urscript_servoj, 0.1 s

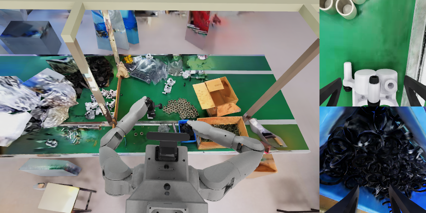R joints -56 -55 90 109 39 -12 73, 474 -224 58, 16 -14 -98, 65 76 0, 43. L joints 39 27 -48 -74 -25 36 75, 646 94 48, 4 -26 -97, -99 -12 -1, 89. Camera -108 38 1422, 51 0 -86, 3 -100 2
servoj([-0.9764, -0.9683, 1.5687, 1.9066, 0.6752, -0.2115, 1.2711]) # right
rq_move(133) # right
servoj([0.6757, 0.4638, -0.8453, -1.2846, -0.4437, 0.6269, 1.3068]) # left
rq_move(2) # left

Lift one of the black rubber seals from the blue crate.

servoj([-0.9402, -0.9625, 1.5404, 1.8980, 0.6962, -0.2083, 1.2628]) # right
rq_move(131) # right
servoj([0.6712, 0.4576, -0.8474, -1.2699, -0.4447, 0.6213, 1.3002]) # left
rq_move(0) # left
